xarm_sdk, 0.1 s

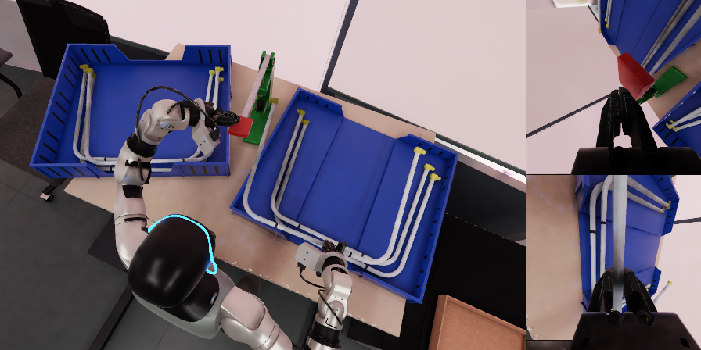R 247 -267 143, 62 22 -75, 76 5 65, 13. L 377 74 349, 57 -67 -48, -19 46 -87, 0. Camera 20 -142 964, 38 14 -92, 43 -90 4
right.set_servo_cartesian([246.9, -266.6, 142.9, 139.2, -7.9, 100.4])
right.set_gripper_position(131)
left.set_servo_cartesian([377.1, 73.8, 348.9, -119.0, 8.0, -143.8])
left.set_gripper_position(0)

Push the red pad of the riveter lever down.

right.set_servo_cartesian([247.9, -268.4, 145.5, 138.0, -8.0, 100.0])
right.set_gripper_position(0)
left.set_servo_cartesian([377.1, 74.0, 348.8, -119.0, 7.9, -143.8])
